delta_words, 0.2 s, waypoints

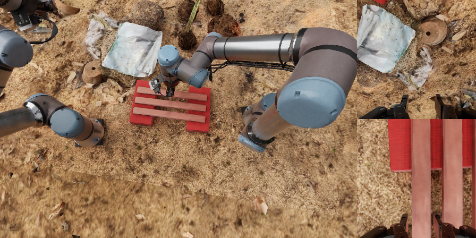R -39 913 404, 0 100 0, -13 0 -99, 41. L -482 587 570, 1 87 49, -96 15 -24, 44. Camera 978, -1 96 27, 100 1 0

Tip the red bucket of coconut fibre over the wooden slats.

R right 39 up 66 away 44 tipnear 5 cw 14 tipleft 2 open 1 L right 111 down 32 away 2 ccw 17 tipright 12 close 2
